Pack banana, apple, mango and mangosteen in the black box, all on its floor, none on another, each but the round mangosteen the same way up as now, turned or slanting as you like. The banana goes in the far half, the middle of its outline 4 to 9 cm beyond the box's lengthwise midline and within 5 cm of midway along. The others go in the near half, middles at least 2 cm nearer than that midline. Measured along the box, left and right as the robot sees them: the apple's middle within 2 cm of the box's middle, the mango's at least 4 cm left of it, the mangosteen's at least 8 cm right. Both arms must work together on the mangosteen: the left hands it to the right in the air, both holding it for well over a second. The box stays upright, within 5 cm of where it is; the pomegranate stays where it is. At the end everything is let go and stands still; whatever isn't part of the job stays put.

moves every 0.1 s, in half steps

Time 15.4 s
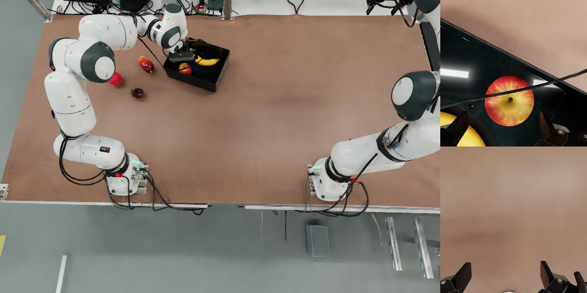C575 R651679425502600493600498494089e638630314 L447779443498600494401497490090e389653359

L489488478
L490490480
L490490482
L490494488
L494498494
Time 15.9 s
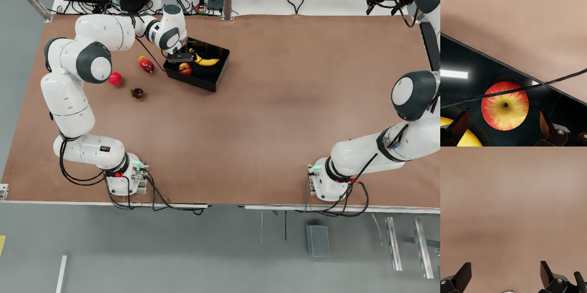C575 R651679425502600493600498494089e638630314 L446777440497600494400496491090e388651357

hold
L504504502
L506504504
L506504504
L504504506
L504504506
L504504506
L504504506
L504504506
L504514506
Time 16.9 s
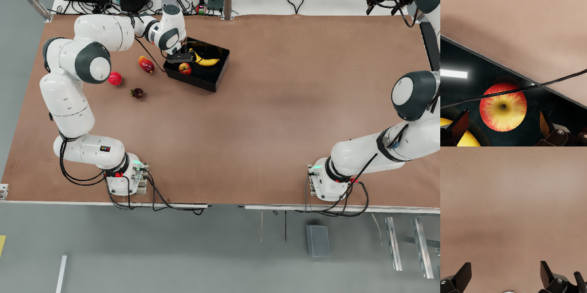C575 R651679425502600493600498494089e638630314 L445777440497600495400496491090e387651357

L506524506
L508542506
L508556506500498498500
L506558506
L504556506
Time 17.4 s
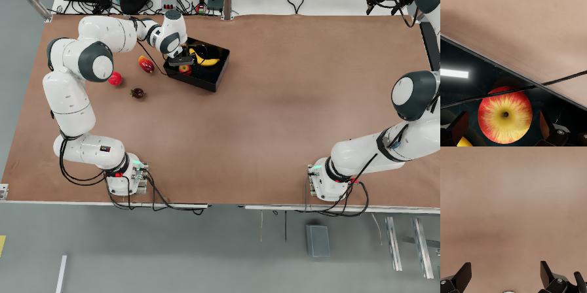C575 R651679425502600493600498494089e638630314 L446784439498600495401497490090e388654360

L500544506
L498534506
L498518508
L500508508
L500502508
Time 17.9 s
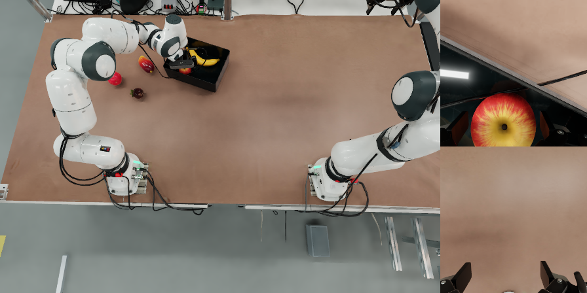C575 R651679425502600493600498494089e638630314 L446789439499600494401498490090e388656362

L500500508
L500502508
L498502506
L498500506502500502460
L500498502500500502460
L500496502500500500460
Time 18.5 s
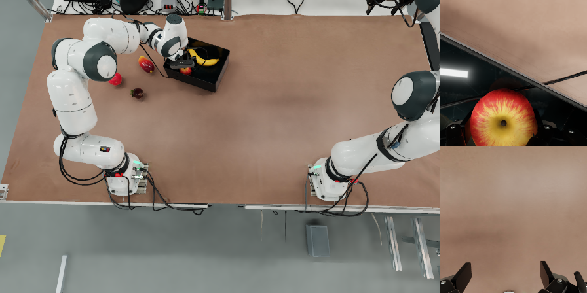C575 R651679425502600493600498494089e638630314 L446789440498600495401497490070e389656362

L498492500500500500460
L498480500500500500460
L498468498500500500460
L498458498500500500460
L496452492
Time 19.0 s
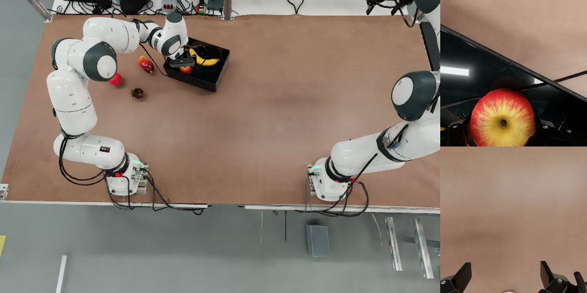C575 R651679425502600493600498494089e638630314 L447787442498600497401498490068e389656361

L494458486
L494464482
L494474480
L493480478494500502490
L493482478494500500490
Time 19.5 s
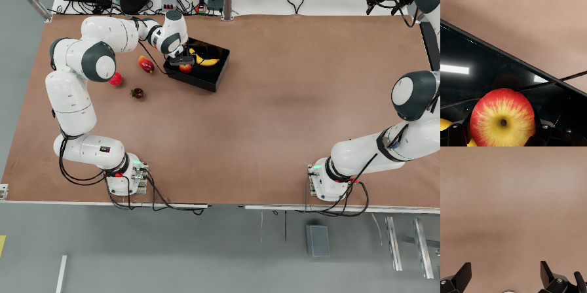C575 R651679425502600493600498494089e638630314 L447784443498600497401498490068e389655360

L495482478494500500490
L496482482
L498486484
L496492488
L496498490
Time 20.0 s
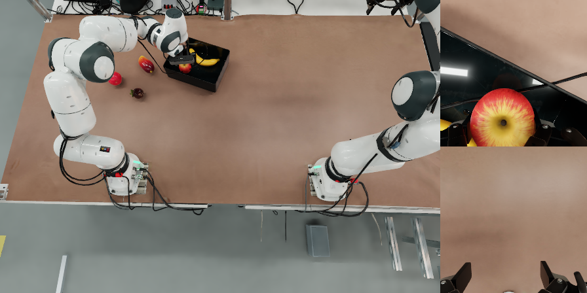C575 R651679425502600493600498494089e638630314 L447781441497600496401497489068e388653359

L496504494
L498504496
hold
L502502502
L504500504
